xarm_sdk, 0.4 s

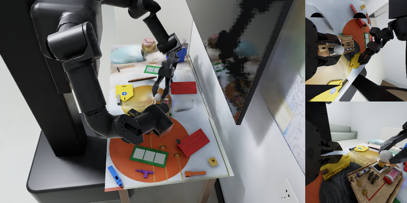R 154 -28 60, -49 74 -47, 38 -31 -87, 17. L 321 75 80, -35 -60 -72, -86 51 0, 43. Camera 194 -895 1032, 7 70 -71, 100 -9 0
right.set_servo_cartesian([154.3, -27.8, 60.4, -118.1, -7.3, 37.5])
right.set_gripper_position(132)
left.set_servo_cartesian([320.6, 75.3, 80.4, 179.9, -43.7, -120.5])
left.set_gripper_position(336)

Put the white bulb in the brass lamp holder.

right.set_servo_cartesian([163.4, -32.4, 67.4, -119.7, -7.5, 39.6])
right.set_gripper_position(375)
left.set_servo_cartesian([320.6, 75.2, 80.0, 179.9, -43.8, -120.3])
left.set_gripper_position(447)
